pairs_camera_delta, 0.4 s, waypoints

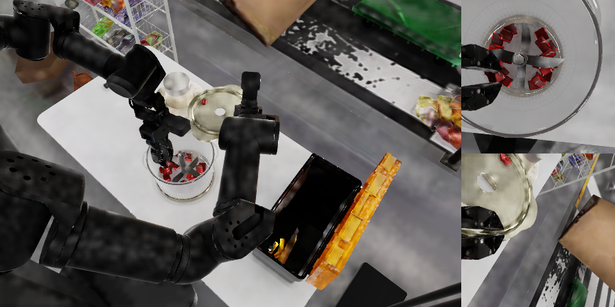R 54 -145 1041, 5 -30 95, 100 8 -3, 6. L -215 22 1068, 6 71 70, -51 62 -59, 18. Camera 1024, 0 -53 -85

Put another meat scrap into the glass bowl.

R: position x=+0 y=+0 z=+0 rotation rx=+0.1 ry=+0.0 rz=+0.0 grip=-6 | L: position x=-1 y=+11 z=+15 rotation rx=+0.1 ry=+0.3 rz=-0.1 grip=-18
